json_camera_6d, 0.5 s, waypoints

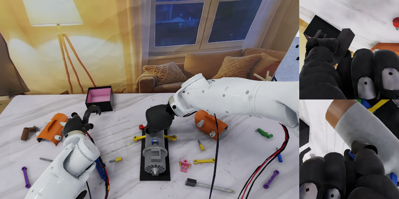R 20 106 703, 0 46 89, 100 5 -2, 7, tips -48 -121 187, -38 -134 192, -50 -116 104, -25 -109 113, -14 -106 108. L -281 105 759, 28 -13 95, -94 -23 24, 17, tips -17 124 206, -6 137 203, -23 116 122, -2 109 119, 11 106 111. Camera 703, -2 -71 -70
{"right": {"position": [0.020, 0.106, 0.703], "rotation": [0.057, -0.888, 0.456, 0.998, 0.052, -0.024], "gripper": 0.007, "thumb": [-0.048, -0.121, 0.187], "index": [-0.038, -0.134, 0.192], "middle": [-0.050, -0.116, 0.104], "ring": [-0.025, -0.109, 0.113], "little": [-0.014, -0.106, 0.108]}, "left": {"position": [-0.281, 0.105, 0.759], "rotation": [-0.183, 0.966, 0.185, -0.943, -0.225, 0.244], "gripper": 0.017, "thumb": [-0.017, 0.124, 0.206], "index": [-0.006, 0.137, 0.203], "middle": [-0.023, 0.116, 0.122], "ring": [-0.002, 0.109, 0.119], "little": [0.011, 0.106, 0.111]}}

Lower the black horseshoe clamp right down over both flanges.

{"right": {"position": [0.020, 0.106, 0.703], "rotation": [0.057, -0.888, 0.456, 0.998, 0.051, -0.025], "gripper": 0.000, "thumb": [-0.048, -0.121, 0.187], "index": [-0.038, -0.135, 0.192], "middle": [-0.050, -0.116, 0.104], "ring": [-0.025, -0.109, 0.113], "little": [-0.014, -0.106, 0.108]}, "left": {"position": [-0.245, 0.087, 0.631], "rotation": [-0.409, 0.864, 0.292, -0.692, -0.503, 0.519], "gripper": 0.000, "thumb": [-0.017, 0.124, 0.206], "index": [-0.006, 0.137, 0.203], "middle": [-0.023, 0.116, 0.122], "ring": [-0.002, 0.109, 0.119], "little": [0.011, 0.106, 0.111]}}
